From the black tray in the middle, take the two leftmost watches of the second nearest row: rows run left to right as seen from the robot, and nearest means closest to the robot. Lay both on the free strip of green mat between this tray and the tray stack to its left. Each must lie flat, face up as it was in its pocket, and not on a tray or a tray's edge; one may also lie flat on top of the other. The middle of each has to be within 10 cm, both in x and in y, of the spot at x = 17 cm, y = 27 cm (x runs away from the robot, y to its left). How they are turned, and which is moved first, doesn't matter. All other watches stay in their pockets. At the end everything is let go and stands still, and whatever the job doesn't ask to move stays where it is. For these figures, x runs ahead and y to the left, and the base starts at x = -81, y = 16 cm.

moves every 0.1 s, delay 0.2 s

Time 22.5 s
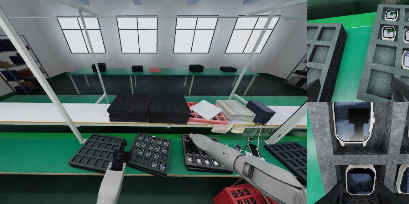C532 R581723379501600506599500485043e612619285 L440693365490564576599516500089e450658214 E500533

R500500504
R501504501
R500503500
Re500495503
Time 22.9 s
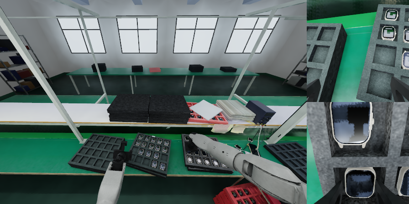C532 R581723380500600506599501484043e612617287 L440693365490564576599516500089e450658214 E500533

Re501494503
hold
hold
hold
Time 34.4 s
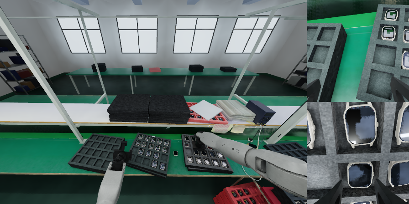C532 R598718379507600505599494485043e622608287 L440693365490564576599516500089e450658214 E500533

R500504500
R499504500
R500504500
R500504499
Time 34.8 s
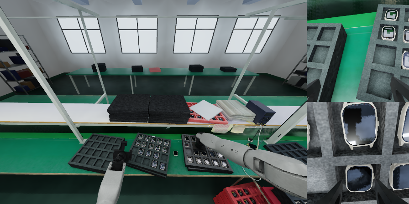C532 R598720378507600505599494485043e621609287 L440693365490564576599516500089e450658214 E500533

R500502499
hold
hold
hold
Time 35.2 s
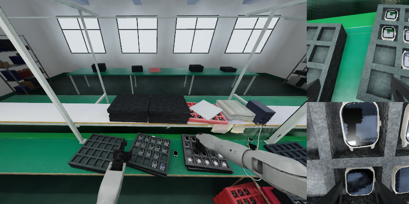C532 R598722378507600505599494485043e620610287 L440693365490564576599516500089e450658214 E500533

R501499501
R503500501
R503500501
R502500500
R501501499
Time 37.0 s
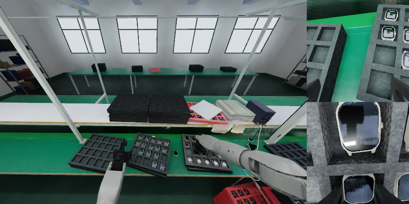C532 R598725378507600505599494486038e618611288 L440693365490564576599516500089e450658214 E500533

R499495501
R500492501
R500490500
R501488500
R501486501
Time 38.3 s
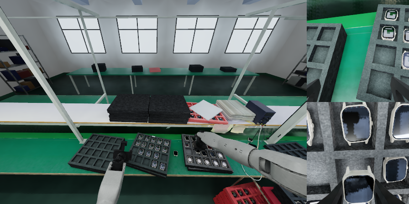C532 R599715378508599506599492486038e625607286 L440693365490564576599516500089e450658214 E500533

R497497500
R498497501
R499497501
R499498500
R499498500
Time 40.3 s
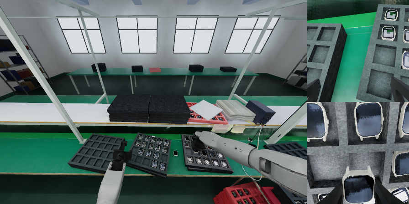C532 R590713377508599506599493485038e624607286 L440693365490564576599516500089e450658214 E500533

R465500490
R467500491
R463501490
R461500489
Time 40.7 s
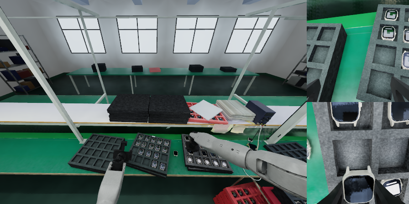C532 R578713373508599506599493485038e622609286 L440693365490564576599516500089e450658214 E500533

R464500489
R463503489
R463505490
R466506490
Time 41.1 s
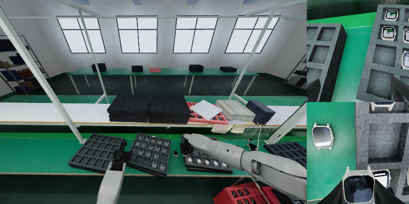C532 R567713370508599506599493485038e619611287 L440693365490564576599516500089e450658214 E500533

R470517491
R476528492
R484529494
R492530494
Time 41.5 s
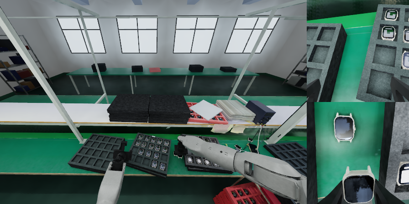C532 R555716368507600506599494485038e613615288 L440693365490564576599516500089e450658214 E500533

R497527498
R501525500e482514495
R502516500e488511495
R500513498
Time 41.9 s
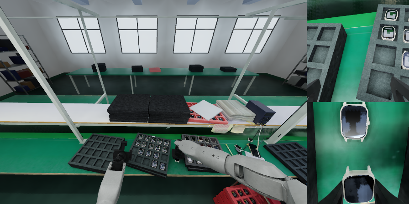C532 R552728366507600506599494485038e605620288 L440693365490564576599516500089e450658214 E500533

R499514496
R500513498
R500511498
R500507499
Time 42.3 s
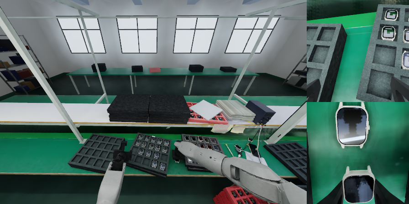C532 R552732366506600506599495484038e602622287 L440693365490564576599516500089e450658214 E500533

R501506499
R500507499
R501508499
R501508498
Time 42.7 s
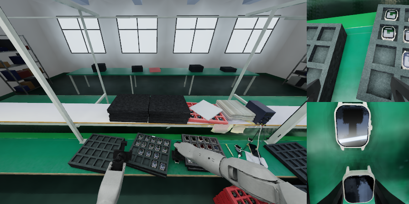C532 R552734366506600506599495484038e600623287 L440693365490564576599516500089e450658214 E500533

R500506498
R500504499500499499520
R500503499500499499520
R500502499500498499515
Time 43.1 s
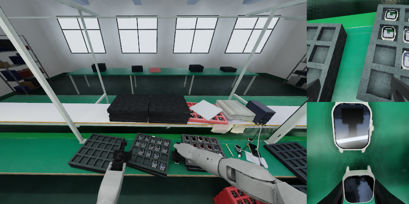C532 R552736366506600505599494484042e599624287 L440693365490564576599516500089e450658214 E500533

hold
R501501499
hold
hold
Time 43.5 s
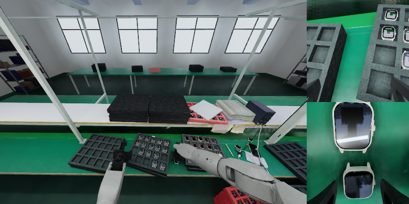C532 R552737366507600505599494485057e599624287 L440693365490564576599516500089e450658214 E500533

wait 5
R500497501
R501495500
R501491500
R500487501
R501481501502501501500
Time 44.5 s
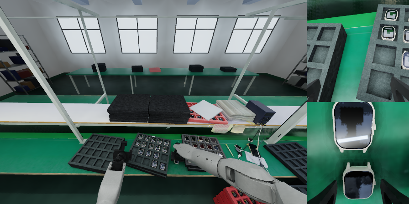C532 R551737365507600505599494486057e600624287 L440693365490564576599516500089e450658214 E500533

R501475503504501503500
R501466505504501504500
R505460506504501503500
R503454510505501503500
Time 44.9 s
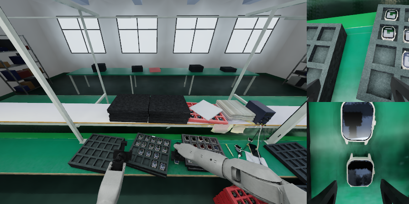C532 R551730365506599509599496487057e606622286 L440693365490564576599516500089e450658214 E500533

R502452511505501504500e525487495
R501468508503501503500e515493495
R502487502
R502502495
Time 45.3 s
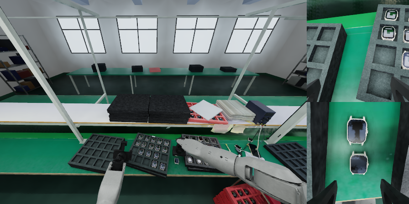C532 R551712371501599516599501486057e614618285 L440693365490564576599516500089e450658214 E500533

R499502495
hold
R499497500
R499498500
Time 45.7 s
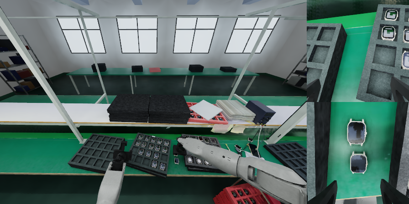C532 R552714369502599515599500486057e615617284 L440693365490564576599516500089e450658214 E500533

hold
hold
R500498500
hold
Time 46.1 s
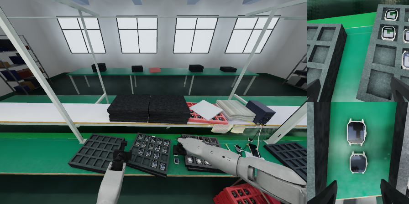C532 R552714369502599515599500486057e615617284 L440693365490564576599516500089e450658214 E500533

hold
hold
hold
hold
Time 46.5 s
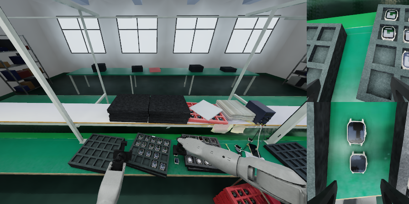C532 R552714369502599515599500486057e615617284 L440693365490564576599516500089e450658214 E500533

hold
hold
hold
hold
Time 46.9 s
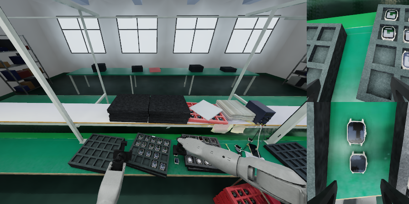C532 R552714369502599515599500486057e615617284 L440693365490564576599516500089e450658214 E500533

done
